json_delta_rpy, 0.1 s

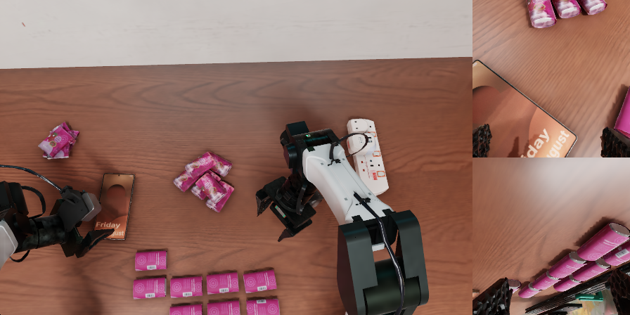R 274 -129 97, -29 36 -89, -81 -59 3, 69. L 298 235 90, 35 -67 -65, -85 -52 6, 69. Camera 53 -43 920, 42 -2 -91, -3 -100 0

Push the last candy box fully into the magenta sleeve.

{"right": {"grip": 0.74}, "left": {"position": {"x": 0.4, "y": 0.1, "z": 0.3}}}
